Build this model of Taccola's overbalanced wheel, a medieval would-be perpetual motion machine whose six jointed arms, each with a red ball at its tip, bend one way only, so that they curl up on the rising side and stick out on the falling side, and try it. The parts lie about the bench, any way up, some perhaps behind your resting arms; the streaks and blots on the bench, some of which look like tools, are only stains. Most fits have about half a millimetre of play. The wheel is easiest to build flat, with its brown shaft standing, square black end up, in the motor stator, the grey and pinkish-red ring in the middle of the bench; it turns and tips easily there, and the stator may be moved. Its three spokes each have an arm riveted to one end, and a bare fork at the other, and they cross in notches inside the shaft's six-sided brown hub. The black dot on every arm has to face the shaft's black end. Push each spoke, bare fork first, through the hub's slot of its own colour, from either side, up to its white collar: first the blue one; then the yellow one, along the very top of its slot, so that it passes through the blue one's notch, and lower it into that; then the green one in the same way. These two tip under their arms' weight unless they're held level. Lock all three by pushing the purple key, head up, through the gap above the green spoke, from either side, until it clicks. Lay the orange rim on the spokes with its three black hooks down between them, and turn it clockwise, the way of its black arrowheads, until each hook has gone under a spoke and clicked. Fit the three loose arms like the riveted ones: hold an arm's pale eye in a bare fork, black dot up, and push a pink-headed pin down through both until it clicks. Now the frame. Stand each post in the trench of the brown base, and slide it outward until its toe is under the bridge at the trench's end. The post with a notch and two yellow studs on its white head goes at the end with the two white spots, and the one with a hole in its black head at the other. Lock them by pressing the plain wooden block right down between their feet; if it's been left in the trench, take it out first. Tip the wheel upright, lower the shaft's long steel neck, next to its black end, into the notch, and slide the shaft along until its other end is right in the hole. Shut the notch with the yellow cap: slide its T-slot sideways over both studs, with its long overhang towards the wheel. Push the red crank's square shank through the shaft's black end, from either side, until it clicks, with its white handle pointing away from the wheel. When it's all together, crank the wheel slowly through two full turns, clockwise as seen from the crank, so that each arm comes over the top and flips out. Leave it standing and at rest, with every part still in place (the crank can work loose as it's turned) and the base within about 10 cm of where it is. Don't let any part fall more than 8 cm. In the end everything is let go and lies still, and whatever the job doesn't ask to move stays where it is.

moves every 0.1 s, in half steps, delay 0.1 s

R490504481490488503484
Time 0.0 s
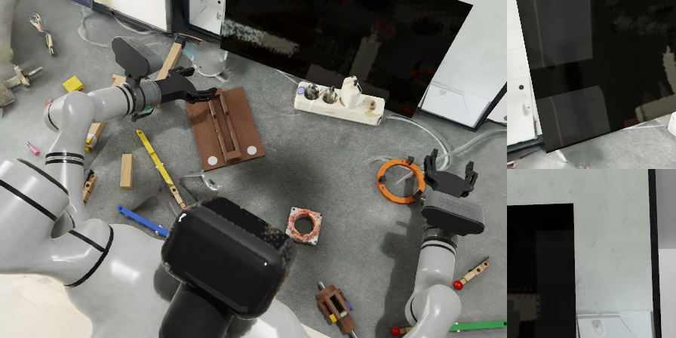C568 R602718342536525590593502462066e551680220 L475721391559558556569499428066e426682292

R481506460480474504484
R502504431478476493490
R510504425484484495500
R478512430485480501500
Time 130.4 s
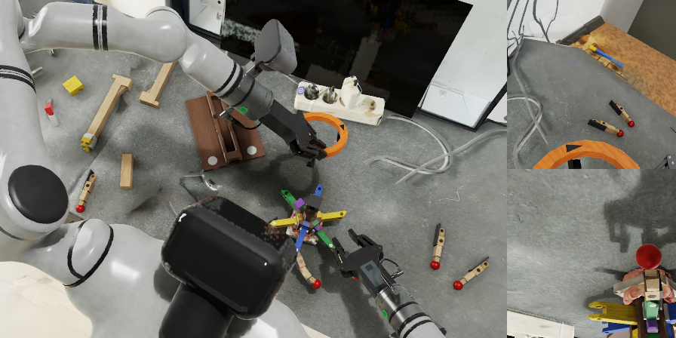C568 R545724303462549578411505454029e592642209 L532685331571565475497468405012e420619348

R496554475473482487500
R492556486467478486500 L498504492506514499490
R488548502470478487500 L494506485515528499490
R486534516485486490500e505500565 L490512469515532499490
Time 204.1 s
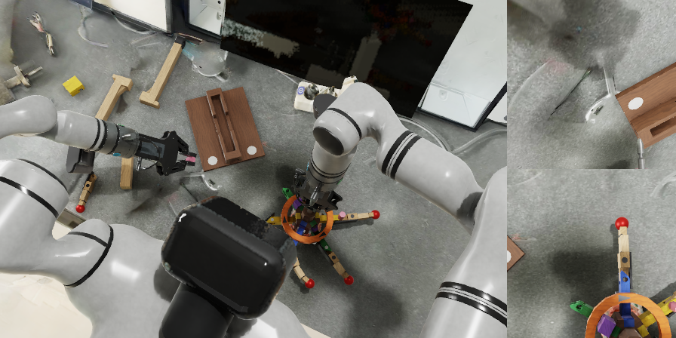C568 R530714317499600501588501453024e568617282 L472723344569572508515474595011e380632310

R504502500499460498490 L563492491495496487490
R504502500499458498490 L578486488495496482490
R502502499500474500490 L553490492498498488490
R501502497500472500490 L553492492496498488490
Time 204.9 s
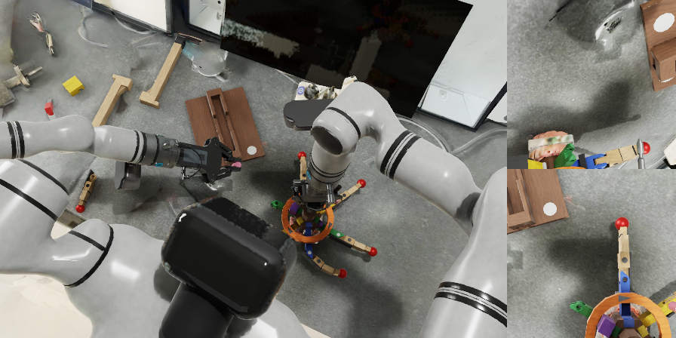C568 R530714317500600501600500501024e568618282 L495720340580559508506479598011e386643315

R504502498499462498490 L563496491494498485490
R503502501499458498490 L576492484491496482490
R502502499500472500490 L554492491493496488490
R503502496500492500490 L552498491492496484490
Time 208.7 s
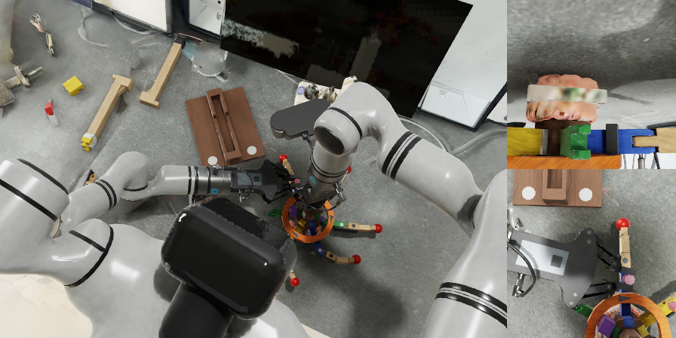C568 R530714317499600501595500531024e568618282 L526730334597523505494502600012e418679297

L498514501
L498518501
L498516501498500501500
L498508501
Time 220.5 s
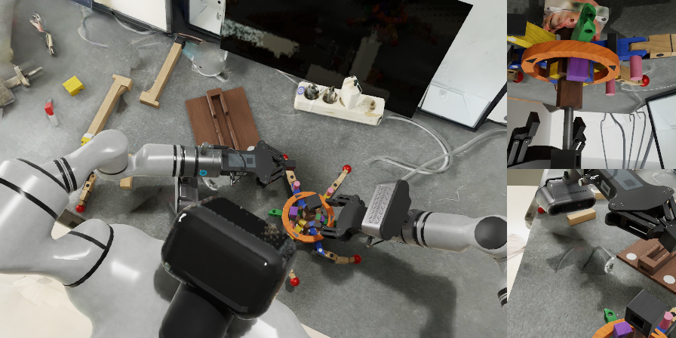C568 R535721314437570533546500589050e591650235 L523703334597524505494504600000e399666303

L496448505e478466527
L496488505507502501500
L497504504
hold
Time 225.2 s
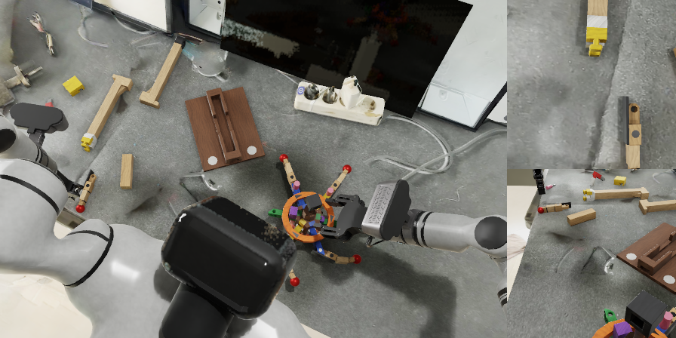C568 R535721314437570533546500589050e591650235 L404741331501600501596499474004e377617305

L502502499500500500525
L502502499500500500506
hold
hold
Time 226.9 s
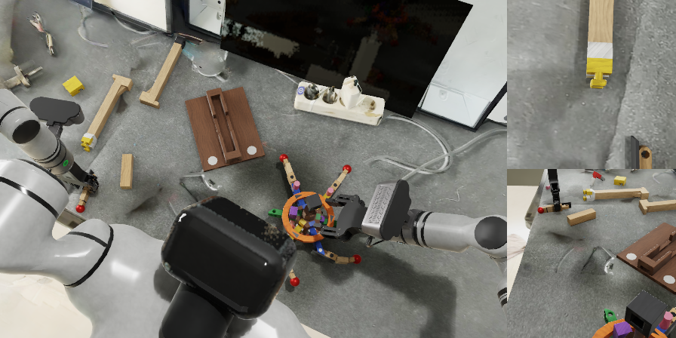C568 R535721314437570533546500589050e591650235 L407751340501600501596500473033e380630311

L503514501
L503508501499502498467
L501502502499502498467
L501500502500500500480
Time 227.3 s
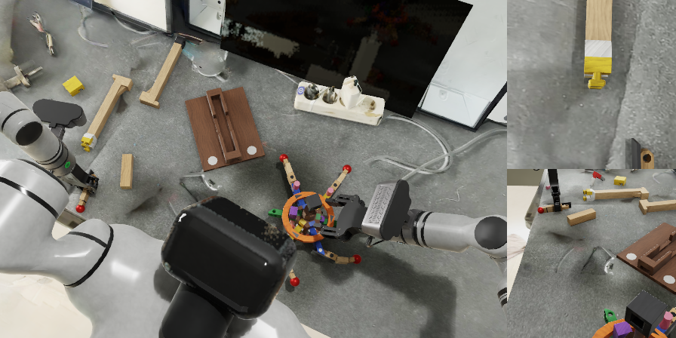C568 R535721314437570533546500589050e591650235 L407753340501600501596499472018e381631311

L501500502500500500486
L501500502502500499486
L501500502502500499486
hold
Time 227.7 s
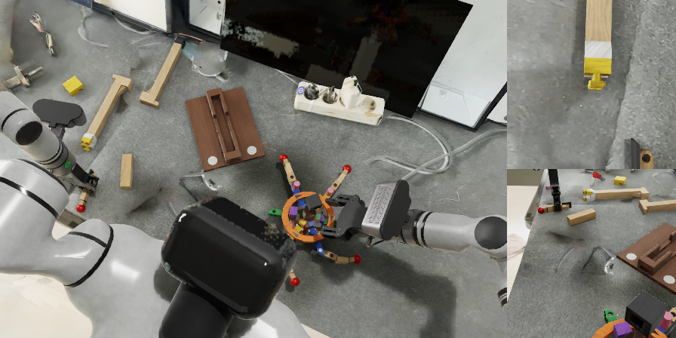C568 R535721314437570533546500589050e591650235 L407753340501600501596499472015e381631311

hold
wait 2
R486516508 L500476500
R472530515 L501452502500504500490
R469530514 L507452501499518503490
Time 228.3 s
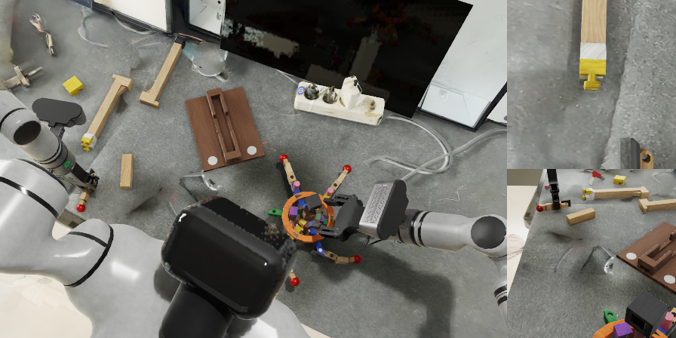C568 R534724315437571533546500589050e590651236 L408750340502600501596498472015e380629311

R477522512 L516464496499532503490
R482520512 L540470494501538502490
R482520512 L553470492501538502490
R488512507500498500460 L563476491501536502490
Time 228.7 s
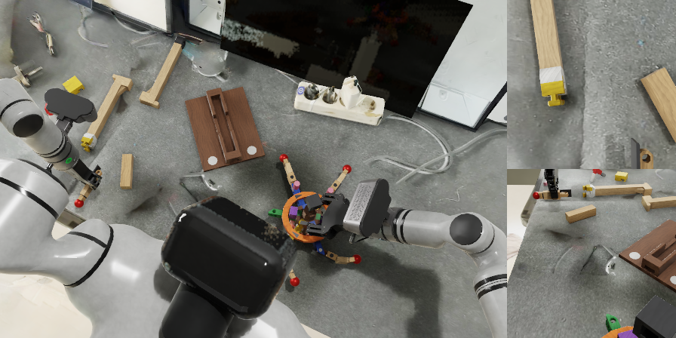C568 R529728318437570533546500589050e587655239 L414743339501600501587499451015e381624314

R496504502500498500460 L564480493501532502490
R500500500500500500463 L560484493500526500490
R500500500500500500475 L562488492500524500490
R500500500500500500475 L566490487501524502490
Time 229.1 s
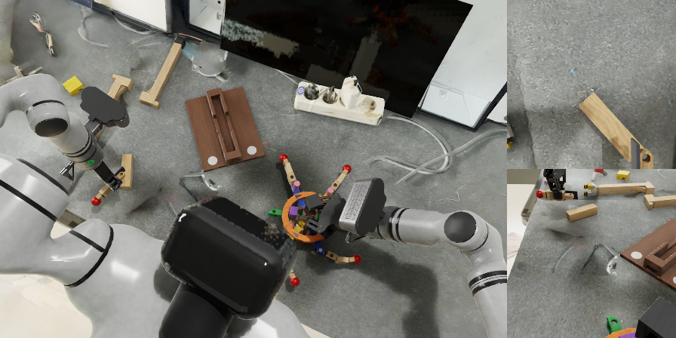C568 R528730318437571532545500589026e586656240 L427739337501600501575500434015e384626320

R500500500500500500475 L576488489500526500490
L547492495500516500490
L547494495502514499490
L557494488500520500490
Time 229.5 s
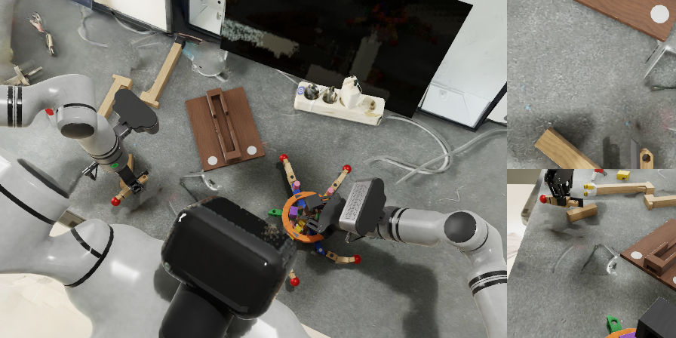C568 R528730318437571532545500589026e586656240 L438737335500600501565501424015e390631327

L578490485499526498490
L550494491500516500490
L552496491500516500490
L560496489501520502490
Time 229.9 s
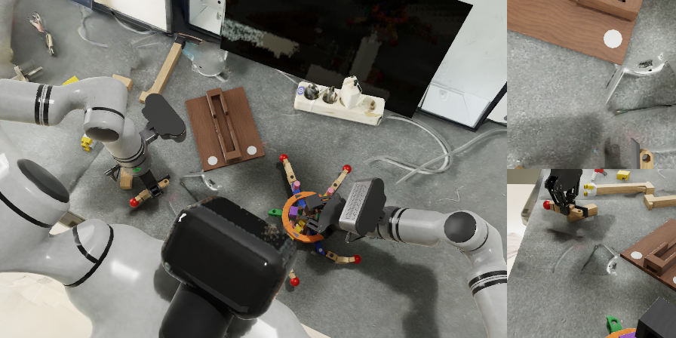C568 R528730318437571532545500589026e586656240 L450736333500600501554501416015e399636333

L578494488499524498490
L548496492499514498490
L548498492500514500490
L560498489499520503490
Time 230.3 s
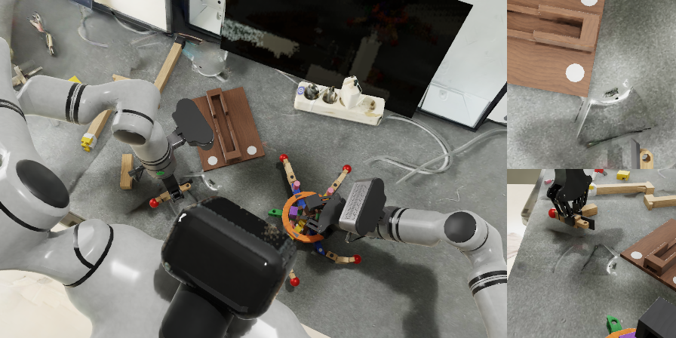C568 R528730318437571532545500589026e586656240 L461735331500600501543500410015e410640339

L578496485499526498490
L548498488500516500490
L546500489500516500490
L560502489499524503490
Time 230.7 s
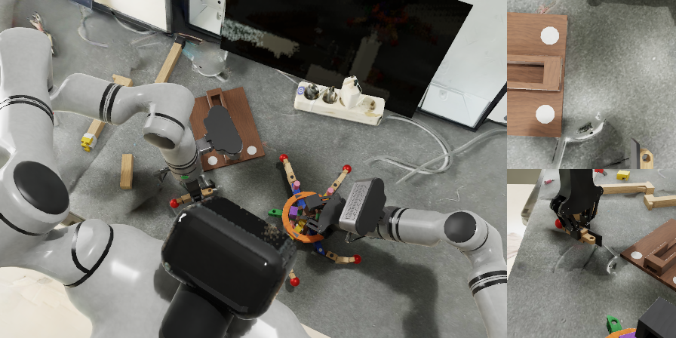C568 R528730318437571532545500589026e586656240 L473735329500600501531501405015e422643343

L573500484500526500490
L572504482500530500490
L564508484498532501490
L552504488498522501490
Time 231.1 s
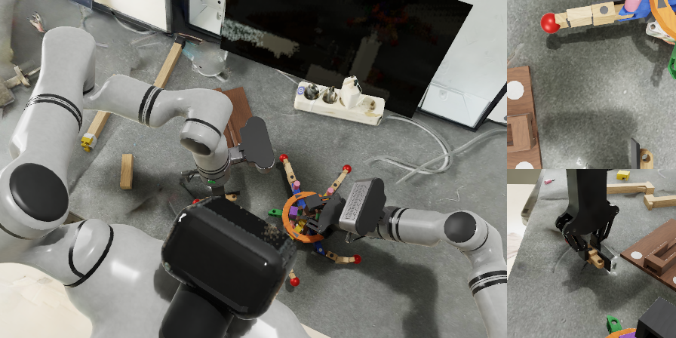C568 R528730318437571532545500589026e586656240 L486735327500600501511501401015e436645345

L542508489500522500490
L536512490500526500490
L531510490500524500490
L518504495500512500490
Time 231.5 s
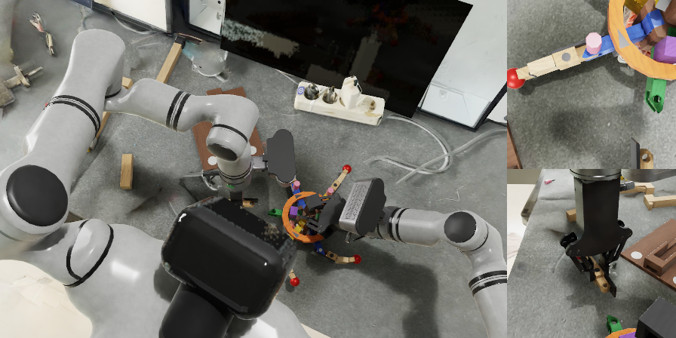C568 R528730318437571532545500589026e586656240 L495737325499600501494501400015e446646344

L511506494498504501490
L510512497
L513512495500502500490
L512510496
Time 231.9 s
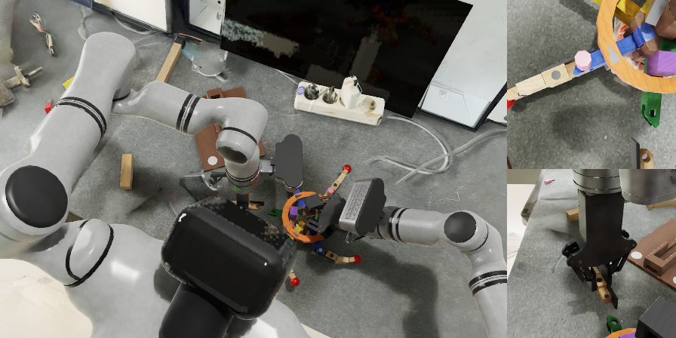C568 R528730318437571532545500589026e586656240 L497739324499600500490500401015e449646343

L512508496500504500490
L510508497
L512508496
L506506499
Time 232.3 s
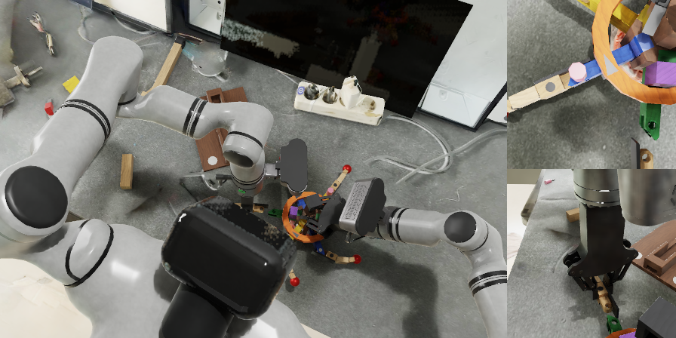C568 R528730318437570532545500589026e586656240 L499741324499600500488500401015e451647342

hold
hold
hold
L504498500500504500490
L508494498500508500490
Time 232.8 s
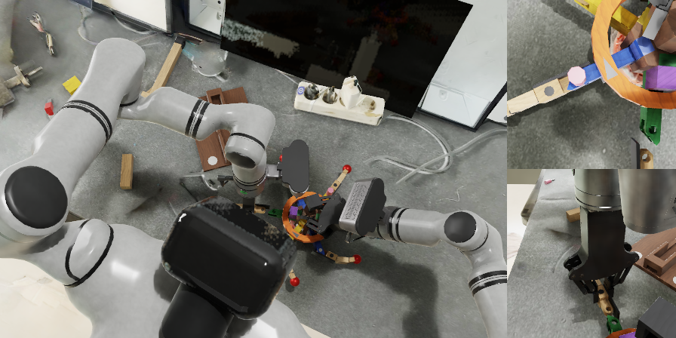C568 R528730318437571532545500589026e586656240 L500741324499600500488500401015e452648342

L513494495500506500490
L513498495
L512500496
L512500496
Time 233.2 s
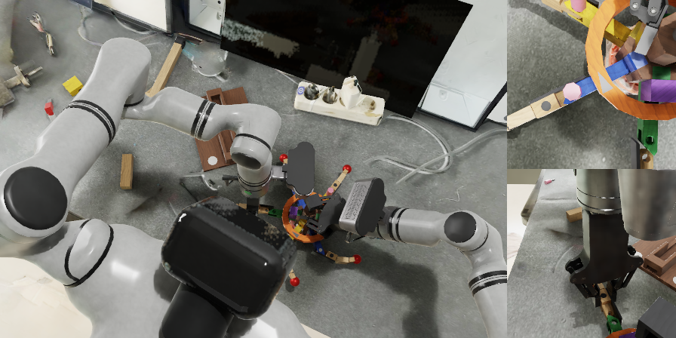C568 R528730318437570532545500589026e586656240 L502741323499600501484501401015e454647342

L513498495
L511498494
L511500494
L512500496
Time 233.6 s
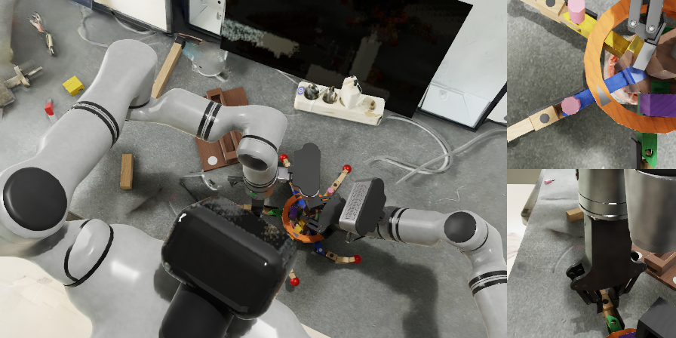C568 R528730318437570532545500589026e586656240 L505741323499600501484501401015e456647341

L512498496
L505498497
hold
hold
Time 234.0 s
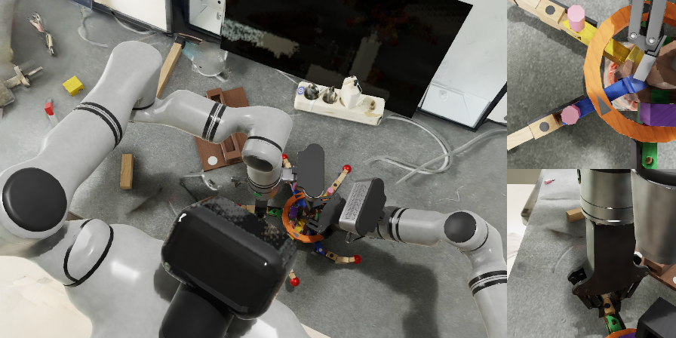C568 R528730318437570532545500589026e586656240 L506741322499600501484501401015e458647340

hold
L500500496
L498500496
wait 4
L499500498499498498514
L499500498499498498510
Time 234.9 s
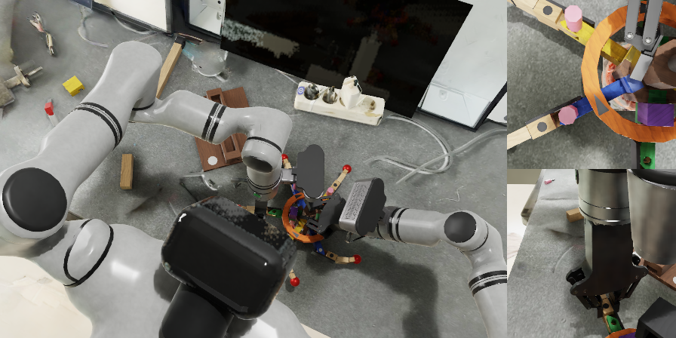C568 R528730318437570532545500589026e586656240 L506741322499600501484500401016e458647340

L500500500500500500507
hold
hold
hold
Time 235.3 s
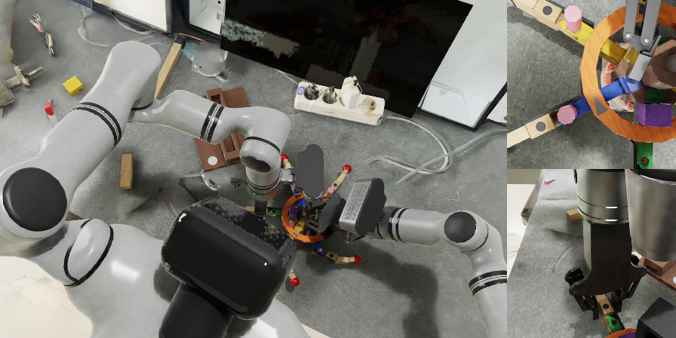C568 R528730318437570532545500589026e586656240 L506741322500600500485500401024e457647341

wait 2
L500470500
L500440500
L496448505503486501500
L486472508505470502500
L473484505505464502500
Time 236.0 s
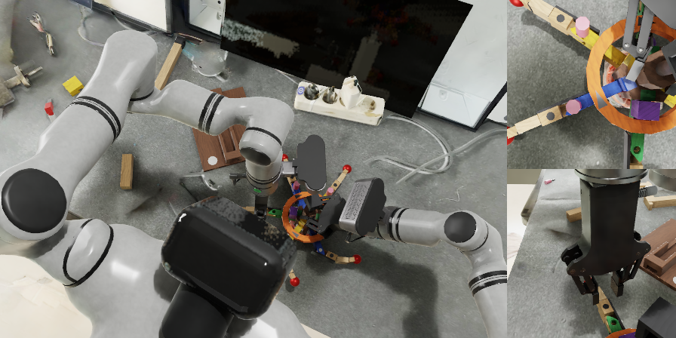C568 R528730318437570532545500589026e586656240 L505732321499600501493501400024e457644342

L466488509505464502500
L451492510506464503500
L445494511508464502500
L434498513507466501500
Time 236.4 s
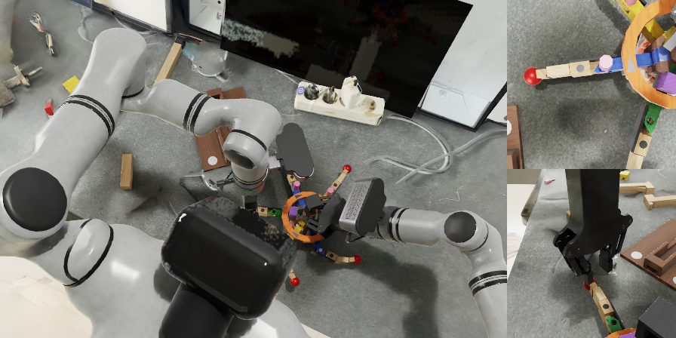C568 R528730318437570532545500589026e586656240 L498730322497600505520505402024e453644343

L428500514507466501500
L449500511505478502500
L451502510504482500500
L438502511506474499500
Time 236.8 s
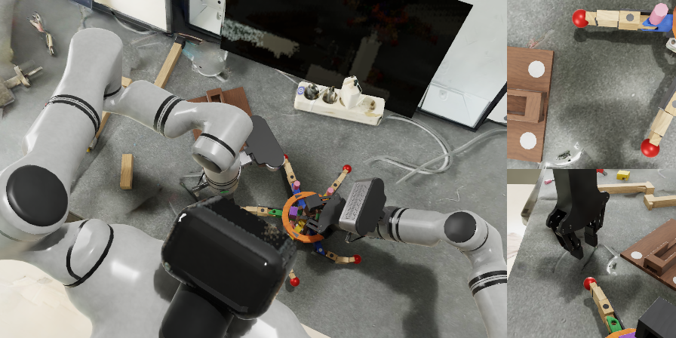C568 R528730318437570532545500589026e586656240 L486730324495600508540509409024e444645344

L433504511505476502500
L440510516504476500500
L434516522506472499500
L439516521505476502500
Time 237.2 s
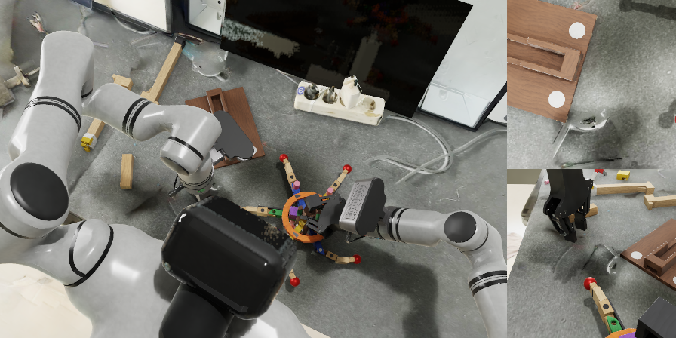C568 R528730318437570532545500589026e586656240 L473731326494599511556512418024e433647344

L444518523504478500500
L445524529505476497500
L435528530506474499500
L460516519504484500500
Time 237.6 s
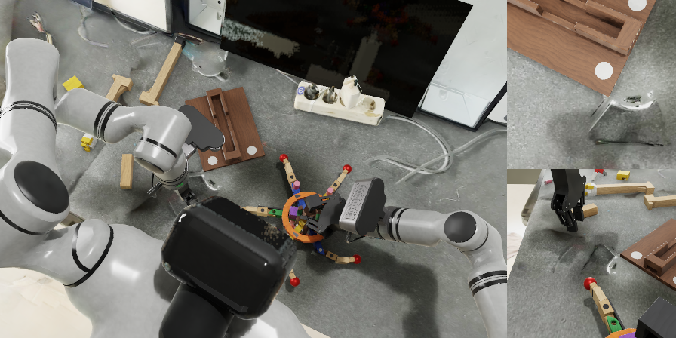C568 R528730318437570532545500589026e586656240 L462735332493599514569515429024e420647341

L457514514503486501500
L447518519504482498500
L428522523504478500500
L453514514504486500500
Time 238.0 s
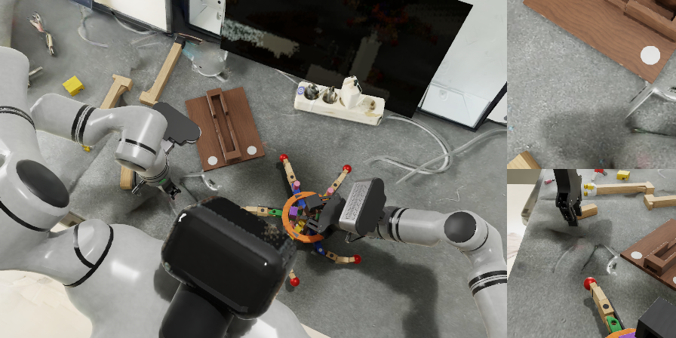C568 R528730318437570532545500589026e586656240 L452739335492598515577516438024e409646337

L451512510504488500500
L440512511504484498500
L421514513504480500500
L448508509503488501500
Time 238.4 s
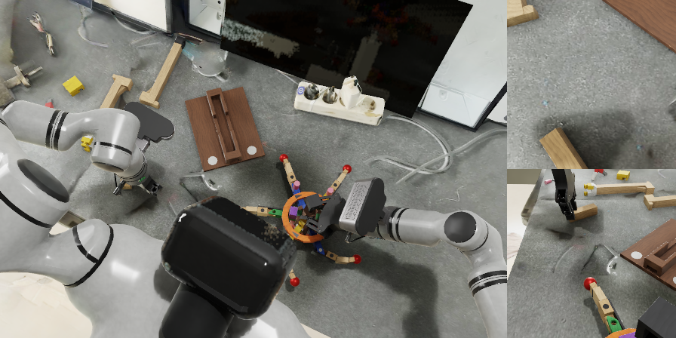C568 R528730318437570532545500589026e586656240 L441742338491598517583517447024e399643331

L448504505503488501500
L440504503505484497500
L420504502506480499500
L448502501503486501500
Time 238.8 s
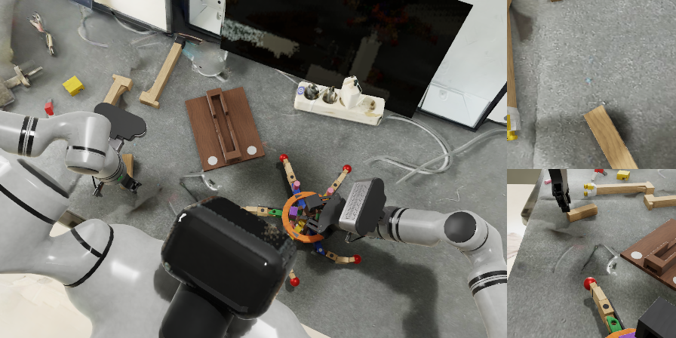C568 R528730318437570532545500589026e586656240 L429743339490598519588518457024e390638324

L449498498503486501500
L439496496505482497500
L419494493506478499500
L448496496504486500500
